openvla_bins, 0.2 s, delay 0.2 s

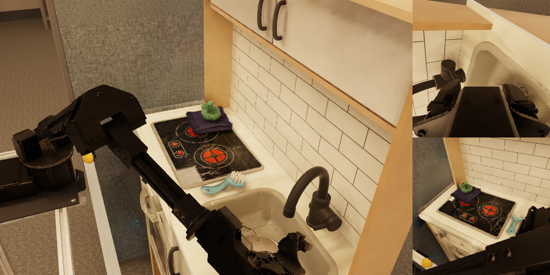R 131 188 578, 55 18 82, -43 90 9, 56. Camera 592, 0 -83 -56

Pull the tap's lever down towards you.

done
